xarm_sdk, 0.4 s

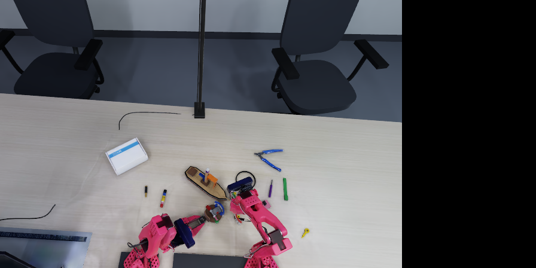R 150 -123 39, 0 -1 -100, 8 100 -1, 3. L 123 15 18, 51 -74 -43, -83 -56 0, 19. Camera -105 24 878, 57 0 -82, 4 -100 3
right.set_servo_cartesian([149.6, -123.2, 38.7, -179.3, -0.1, 175.1])
right.set_gripper_position(22)
left.set_servo_cartesian([122.6, 15.3, 18.1, -179.6, -64.6, -56.0])
left.set_gripper_position(142)

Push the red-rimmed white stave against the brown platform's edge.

right.set_servo_cartesian([149.7, -122.7, 48.5, -179.3, -0.1, 175.1])
right.set_gripper_position(0)
left.set_servo_cartesian([119.7, 15.0, 16.7, -179.7, -64.6, -55.8])
left.set_gripper_position(0)
